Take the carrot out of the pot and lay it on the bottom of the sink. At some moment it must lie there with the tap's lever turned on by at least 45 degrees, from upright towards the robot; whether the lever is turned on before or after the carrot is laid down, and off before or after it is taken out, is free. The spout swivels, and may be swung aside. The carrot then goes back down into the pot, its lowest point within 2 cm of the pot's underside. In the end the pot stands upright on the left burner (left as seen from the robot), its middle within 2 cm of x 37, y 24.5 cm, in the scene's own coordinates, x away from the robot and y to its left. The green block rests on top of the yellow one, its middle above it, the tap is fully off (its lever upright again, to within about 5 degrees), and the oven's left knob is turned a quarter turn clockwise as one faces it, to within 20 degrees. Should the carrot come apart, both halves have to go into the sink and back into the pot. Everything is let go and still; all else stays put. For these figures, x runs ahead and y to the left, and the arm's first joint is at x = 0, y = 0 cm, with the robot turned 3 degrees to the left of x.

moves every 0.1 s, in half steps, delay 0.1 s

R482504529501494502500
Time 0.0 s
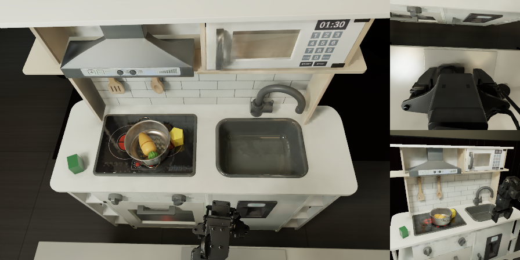C560 R506651277503599512400503499052

R465508556501490502500
R439516584497478503500
R421524598493472505500
R415528602491470504500
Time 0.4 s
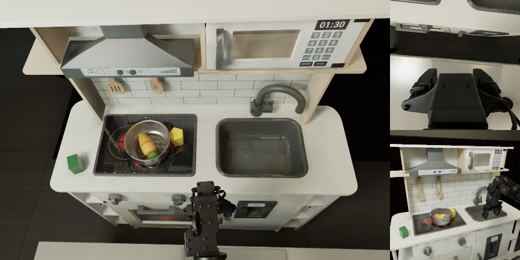C560 R498652290500599516400501492052

R414530601491470504500
R417532602491470504500
R418534601493472503500
R419536603493472503500
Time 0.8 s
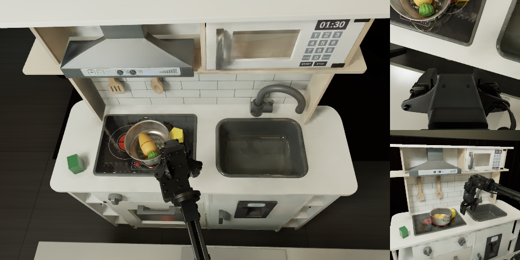C560 R482656311493599514404497473052

R419536603492472501500
R423538597489474500500
R426542589487476499500
R445538566488482498500
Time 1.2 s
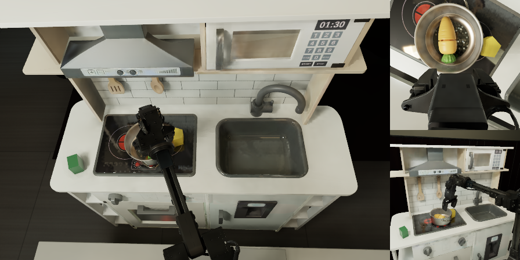C560 R467658332487598512411494456052

R463534546491488499500
R482524520493492499500
R496514506495498498500
R499508498
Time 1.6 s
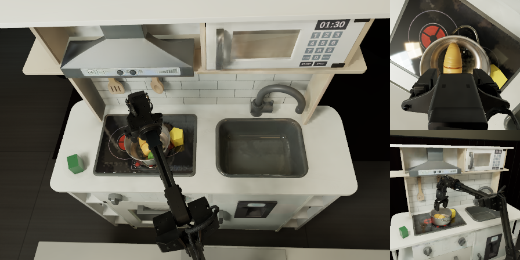C560 R460662340486599508414492449052

R499506498
R501508497
R501506497
R501506497
R499504498
R500502500
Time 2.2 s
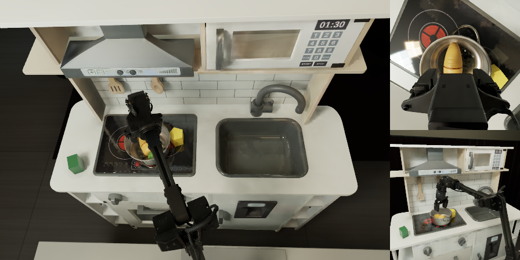C560 R460663340487599507414492449052

hold
hold
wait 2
R504528498494502500500
R507554497486502502500
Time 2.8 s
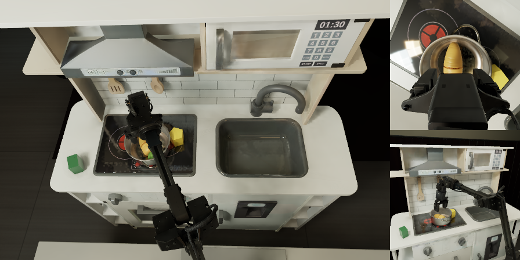C560 R460663340487599506414491449052

R505566496480502500500
R502566495480502500500
R496552495487500501500
R496540495494500500500
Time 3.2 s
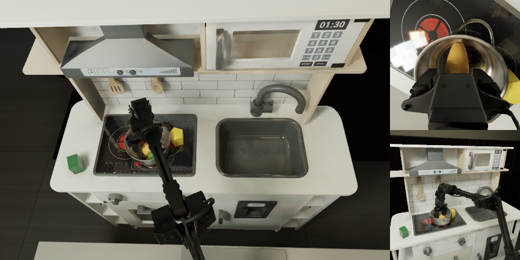C560 R459674338486599494415485450052

R499522498
R499508498
hold
R503504501
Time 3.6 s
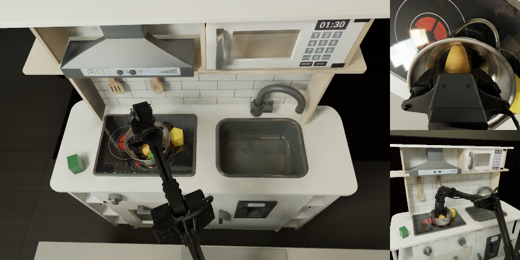C560 R459678338486599493414485451052

R503504501
R503504501
hold
hold
hold
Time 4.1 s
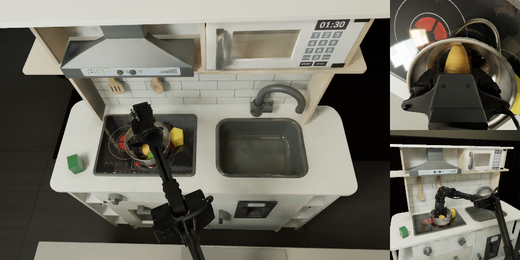C560 R458678338486599493414484451052

hold
R500500500500500500469
R501502502500500500469
R500500500500500500482
R500498500500500500485
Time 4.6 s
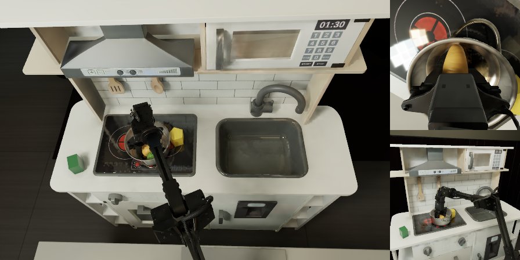C560 R458678338486599493415484450036

R500500500500500500485
R500500500500500500485
R508450503508500492490
R515402505516500487490
R513394510525502483490
R508410508530504479490
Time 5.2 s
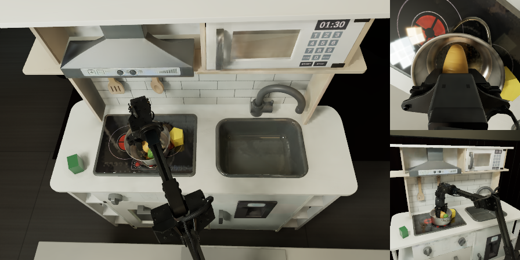C560 R461670339492600496414490450036

R503448501519502488490
R494476496508498499490
R499488498
R502490499
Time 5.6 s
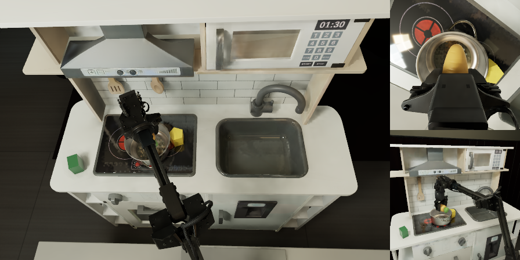C560 R461662339498600505413501450036

R502488499
R502490499
R500492500
R500494500
R500494500
hold
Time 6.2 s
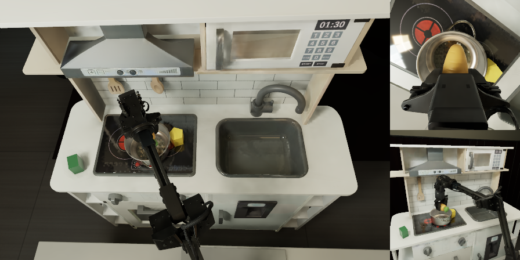C560 R461662339498600506413502450035

hold
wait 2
R517494504511504500490
R534490508522508500490
R574502502512510502490
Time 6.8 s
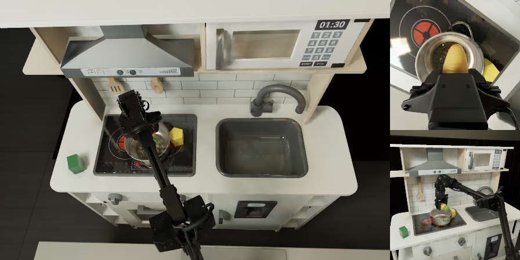C560 R462660340499599512413505451035

R606518495497512503490
R628530496493516505490
R634536500493520505490
R632542499491522504490
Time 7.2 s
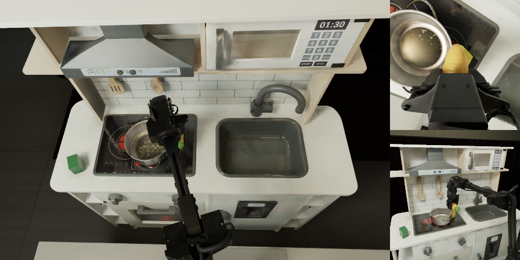C560 R481664339500599513410506457035

R630546500491520504490
R629552498489520505490
R633556497487522505490
R632550499491520504490
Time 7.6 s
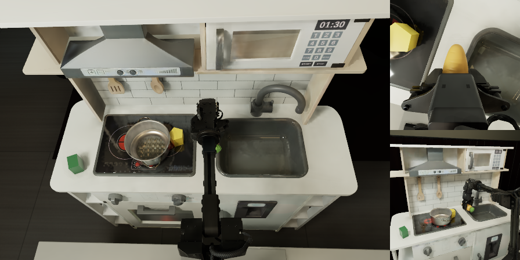C560 R505670340501600508406503466035

R633550501493520503490
R626556500493522505490
R620564498493520503490
R577578492493514503490
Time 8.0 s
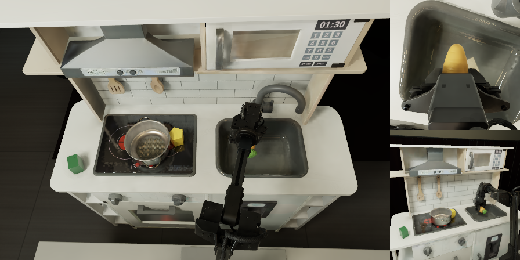C560 R529679340501600503403501477035

R536590487493508505490
R512572488493502505490
R502554490493500505490
R498532494
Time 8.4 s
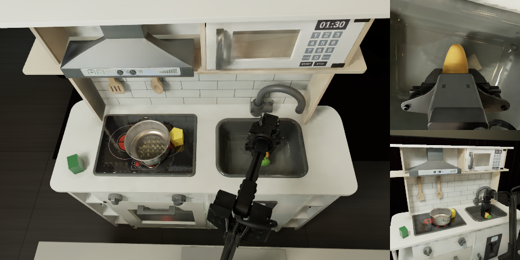C560 R537691339500600501401500483035

R500518494
R498512496
R498512496
R498512496
R500510496
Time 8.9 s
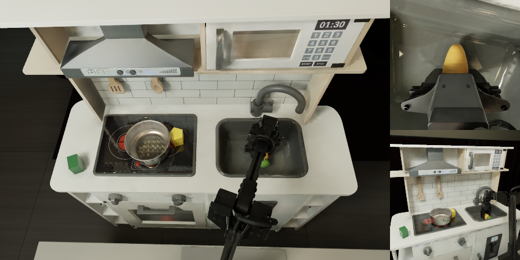C560 R537693339500600500401500483035

R498508496
R497504499
R497504499
hold
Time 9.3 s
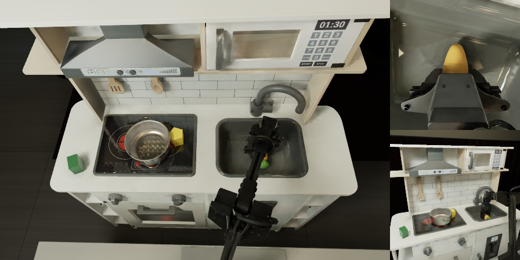C560 R537694338499600500402499483035

hold
hold
R500502500500500500514
R500500500502500499511
R500502500500500500507
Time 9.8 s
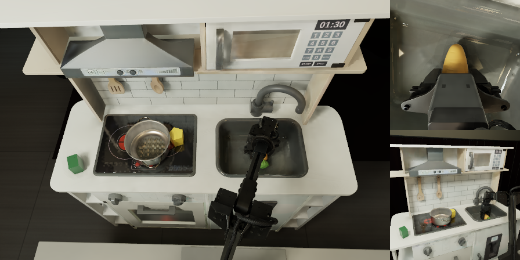C560 R537695338499600500402499482042

R500498500
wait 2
R504456505
R506414508504500498500
R508414520527504497500
